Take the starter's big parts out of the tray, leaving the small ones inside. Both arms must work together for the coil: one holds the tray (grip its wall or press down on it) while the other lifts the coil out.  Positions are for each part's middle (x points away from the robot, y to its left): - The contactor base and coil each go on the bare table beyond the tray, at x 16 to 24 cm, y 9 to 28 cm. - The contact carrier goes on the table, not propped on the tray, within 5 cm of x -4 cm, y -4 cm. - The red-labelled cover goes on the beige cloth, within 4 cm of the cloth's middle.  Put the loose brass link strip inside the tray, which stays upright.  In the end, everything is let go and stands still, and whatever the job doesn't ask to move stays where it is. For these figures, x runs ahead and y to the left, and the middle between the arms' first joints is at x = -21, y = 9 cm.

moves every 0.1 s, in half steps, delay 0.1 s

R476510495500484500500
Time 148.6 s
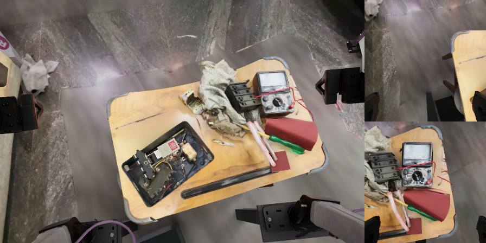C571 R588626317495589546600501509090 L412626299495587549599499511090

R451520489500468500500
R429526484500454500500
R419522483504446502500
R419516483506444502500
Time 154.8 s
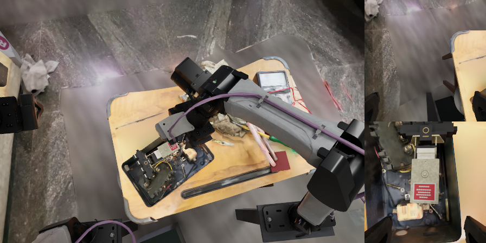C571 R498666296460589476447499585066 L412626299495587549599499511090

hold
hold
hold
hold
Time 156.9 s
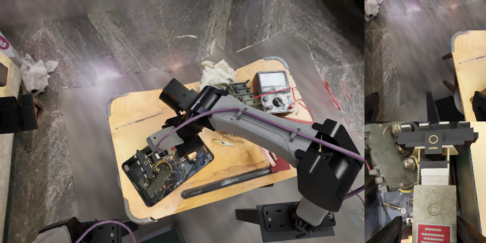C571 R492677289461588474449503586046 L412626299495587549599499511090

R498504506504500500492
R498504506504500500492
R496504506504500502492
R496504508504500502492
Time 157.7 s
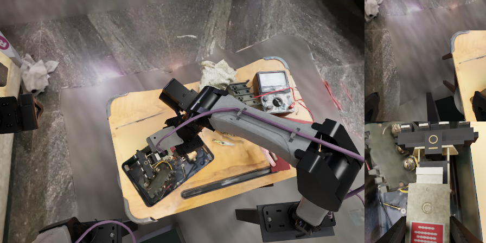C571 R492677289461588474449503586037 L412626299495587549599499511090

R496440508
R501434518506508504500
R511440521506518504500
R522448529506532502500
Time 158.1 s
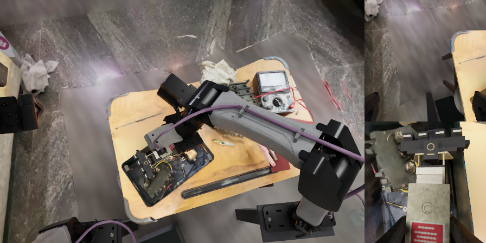C571 R492673290462589474449504586037 L412626299495587549599499511090

R524448539510544505500
R531456548512552505500
R531468552512556505500
R526474559512558505500
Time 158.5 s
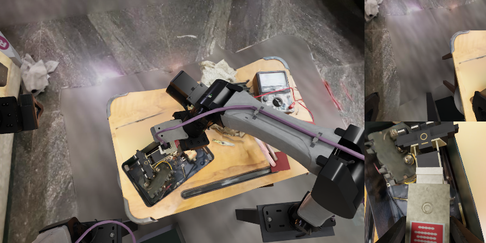C571 R497670292460589479466507594037 L412626299495587549599499511090

R524476563514560507500
R524474565514560507500
R524470567517560509500
R522468569517560509500
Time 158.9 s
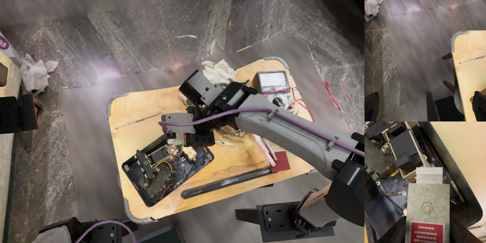C571 R502671297459591490493508599037 L412626299495587549599499511090

R522468569519560509500
R524468569519560509500
R526468569519562509500
R526466569519562509500
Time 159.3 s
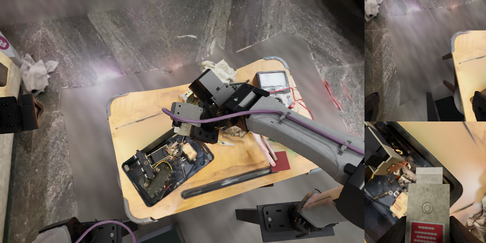C571 R507672302460591502520507598037 L412626299495587549599499511090

R526466571521562509500
R526466571521562509500
R528466572520562507500
R530464572520562507500
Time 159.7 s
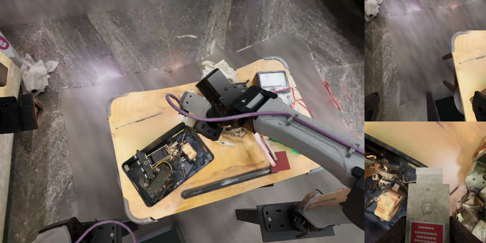C571 R512673308464592513546505589037 L412626299495587549599499511090

R532464572522562507500
R530464568522558507500 L521518487496494498500
R528462562523552509500 L541536476492488496500
R524460561523548509500 L556552463490482497500
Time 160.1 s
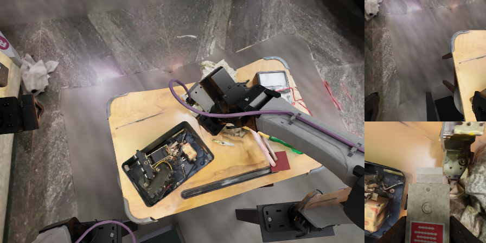C571 R517673313470593522567504574037 L413628299495588547599499512090

R517460553523536509500 L538534470496480498500
R517460553522534507500 L532530470498476500495
R519460555522536507500 L534534472496472500495
R521462557522540507500 L546548465492472498492
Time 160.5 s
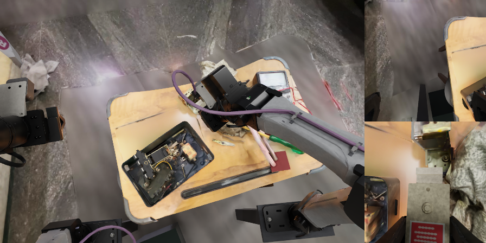C571 R519673316475593527578503563037 L422635293495591542598497518086

R517462553522534507500 L532536472494474498492
R517462555522534507500 L528536472496472498492
R519462557522536505500 L532538470496470498492
R522462561522540505500 L546548461492470498492
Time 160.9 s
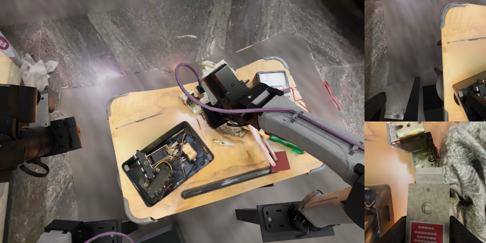C571 R522673319479593531586502551037 L431642289493593537597497526075

R517464557522534505500 L530536470494474498492
R515464557520534503500 L528536470494470500492
R518466559520536503500 L530542466494468500492
R522466563520540503500 L544552459492470500492
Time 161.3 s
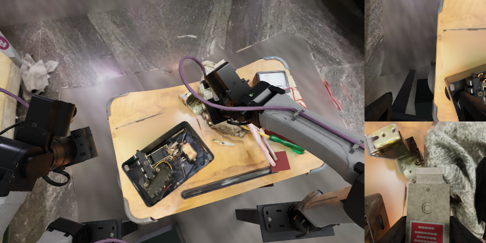C571 R525673322484592535592501539037 L439649284492595531594497534063

R521468555520534501500 L528538470494472500492
R523470555518536501500 L526538472496470500492
R521470555518536499500 L532544472494470500492
R525470557518540499500 L542558461488470501492
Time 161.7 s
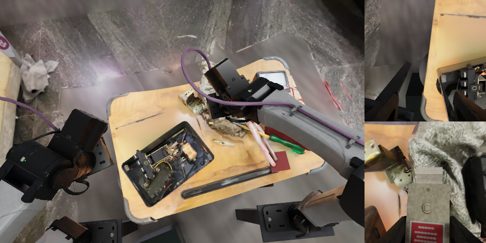C571 R527673325489592537597501526037 L447655278491596527591497542051

R523470551520534499500 L528544470490474503492
R523472549520534499500 L528542472492470500492
R523476549520536499500 L534544470492472500492
R523478549518536499500 L540552464490474501492
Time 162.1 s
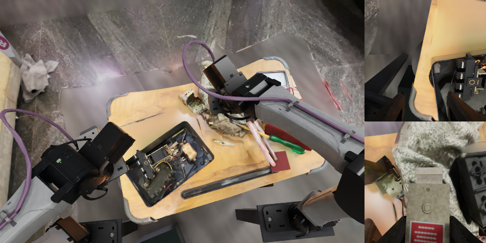C571 R529674328495592538599500513037 L455662274490597522586497551039

R521476547518532499500 L530546468490476503492
R521486545520524499500 L521542475492478500494
R517492543520516499500 L513538481494480500500
R515500543520512499500 L507538482494486502500
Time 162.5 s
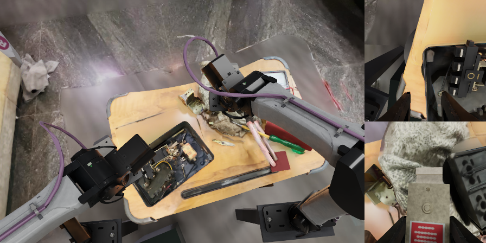C571 R531675329499593538600500502037 L461669270490598518581498558029

R514504541520510499500 L505534484494488502500
R516506537518510497500 L503528486494492502500
R514498537520508497500 L499522486494494502500
R510494537520508499500 L493522488494496504500
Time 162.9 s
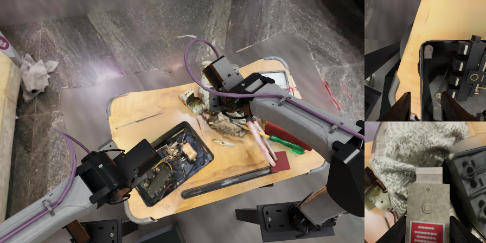C571 R532679330500593538600500500037 L463673269490598516578497562028

R510494535520508499500 L489524489494498506500
R510498535520508497500 L487526489494498506500
R512500533518508497500 L487526491494498506500
R512496533518508497500 L487518491494498506500
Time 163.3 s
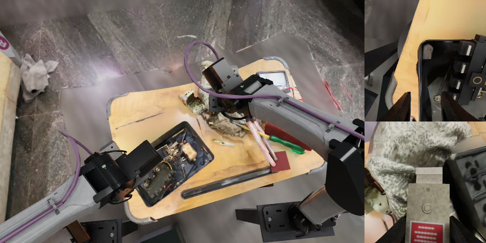C571 R532681330500592538600500500037 L464676269491598516578497563028

R512488533520508499500 L487512491494500506500
R510484533520508499500 L487510489494500506500
R510482533520508499500 L487508487494500506500
R510478533520508499500 L485508487494500506500
